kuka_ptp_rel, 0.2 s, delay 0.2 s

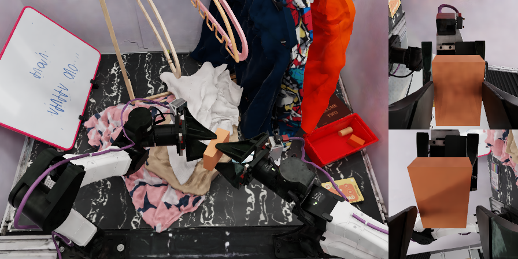R joints 50 36 17 13 3 99, 176 -54 236, 68 72 -11, -17 2 -98, 78. L joints -34 90 38 49 52 -100, 214 -31 232, 6 -100 -3, 20 -1 98, 60. Camera -173 8 957, 51 0 -86, -2 -100 -1

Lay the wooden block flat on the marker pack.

R: PTP_REL {A1 -0.19, A2 -2.46, A3 -0.84, A4 -1.62, A5 0.99, A6 0.00}
R: GRIP(78.3)
L: PTP_REL {A1 1.45, A2 -1.59, A3 -0.88, A4 -2.06, A5 -0.16, A6 1.86}
L: GRIP(47.0)
